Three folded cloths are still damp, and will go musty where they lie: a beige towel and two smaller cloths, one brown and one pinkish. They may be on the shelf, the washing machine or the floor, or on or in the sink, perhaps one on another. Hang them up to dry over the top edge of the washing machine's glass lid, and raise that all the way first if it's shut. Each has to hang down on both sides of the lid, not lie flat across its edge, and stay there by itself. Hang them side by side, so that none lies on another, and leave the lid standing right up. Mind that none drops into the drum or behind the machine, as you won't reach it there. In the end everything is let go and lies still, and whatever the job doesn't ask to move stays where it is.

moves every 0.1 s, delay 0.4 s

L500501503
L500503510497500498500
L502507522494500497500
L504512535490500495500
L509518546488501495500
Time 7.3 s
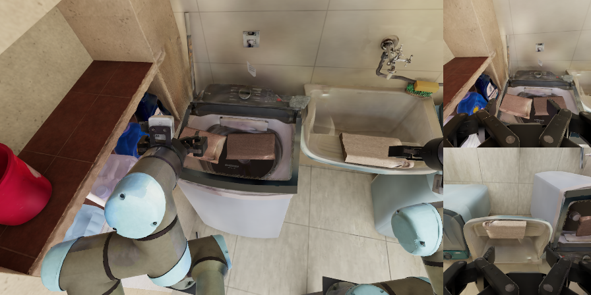C556 R608656335509587549402498521088 L456618340496556583599512497088

L513524555486500494500
L522534561483501495500
L529544565482500496500
L539555567480500498500
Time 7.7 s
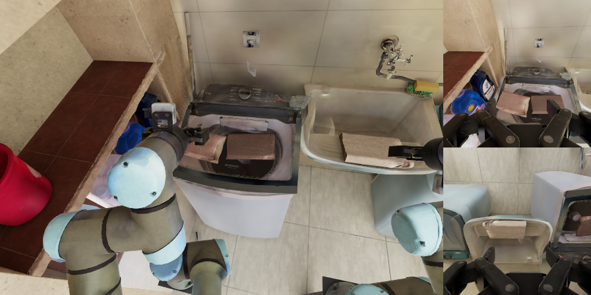C556 R608656335509587549402498521088 L457621349498563578600507496088

L549566565480499499500
L558576560480499502500
L564585552481499504500
L569592542482499506500
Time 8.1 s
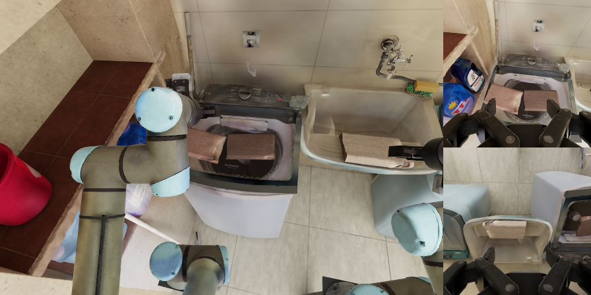C556 R608656335509587549402498521088 L465635372503578562600500495088

L570597531484499507500
L569599519486499508500
L565596509487500509500
L558590501489500510500
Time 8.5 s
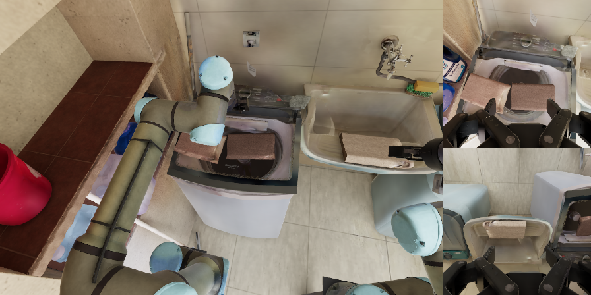C556 R608656335509587549402498521088 L486664393500591540600501496088

L550580496492501509500
L539568492494500508500
L529551492496500506500
L517531495497500504500
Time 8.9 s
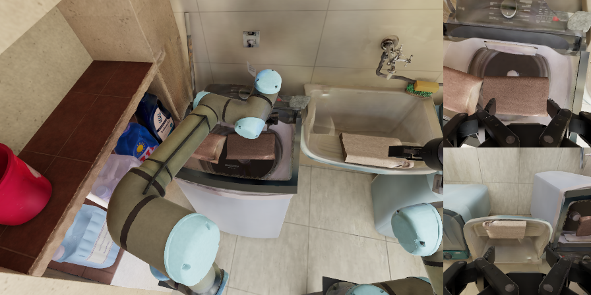C556 R608656335509587549402498521088 L510699399490597523599511496088

L508513498
L502503500
hold
hold
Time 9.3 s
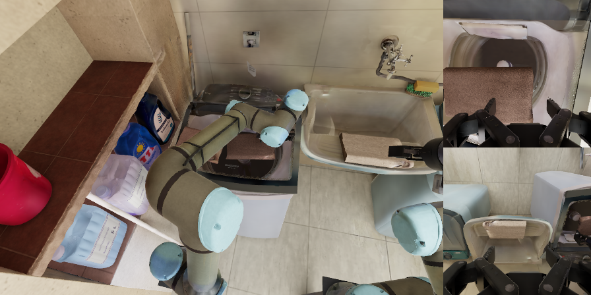C556 R608656335509587549402498521088 L524723397481597515598520495088

hold
L501501500500500500460
L501502500500500500460
L500503500500500500460
L500503501500500500471
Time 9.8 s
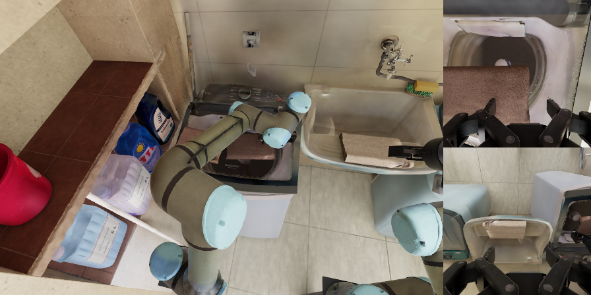C556 R608656335509587549402498521088 L525725397480597515598521494088

L499503501500500500486
L499502501
L499502501
L499502501
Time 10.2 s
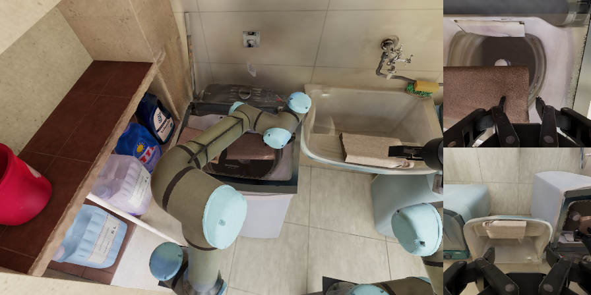C556 R608656335509587549402498521088 L525725397480597515598521494050

L499503502
L499503502
L499504501
L499503501
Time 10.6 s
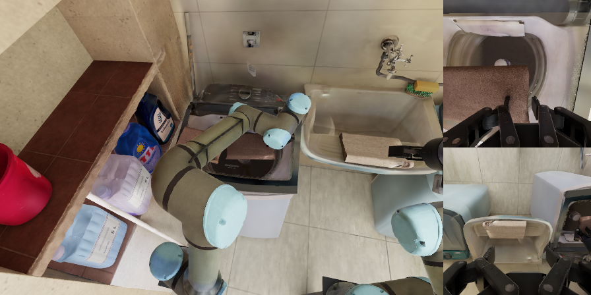C556 R608656335509587549402498521088 L525726397480597515598521494041

L499503501
L499502501
L500503501
L499502501
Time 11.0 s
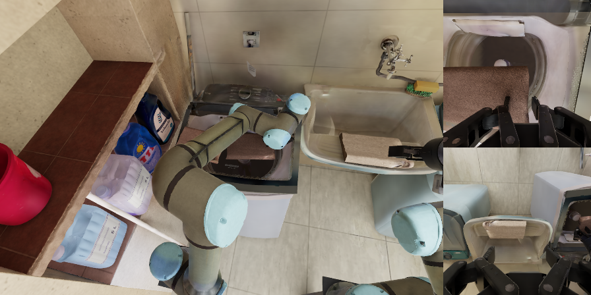C556 R608656335509587549402498521088 L525727397480597515598521494041

L499503501
L499502500
L499503500
L499503500
